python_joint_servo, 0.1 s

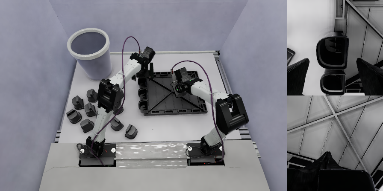R joints 23 93 61 -30 1 2, 329 -170 78, 44 15 -89, 36 -93 2, 0. L joints -34 133 126 -63 -13 -33, 433 47 119, 40 1 -91, 3 -100 0, 86. Camera -169 45 960, 49 0 -87, -2 -100 -1
right.servo_j([0.398, 1.619, 1.057, -0.515, 0.015, 0.029])
right.gripper.move(0.000)
left.servo_j([-0.590, 2.316, 2.194, -1.100, -0.234, -0.568])
left.gripper.move(0.086)

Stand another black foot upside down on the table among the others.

right.servo_j([0.396, 1.679, 1.033, -0.444, -0.017, 0.001])
left.servo_j([-0.590, 2.320, 2.194, -1.106, -0.233, -0.566])
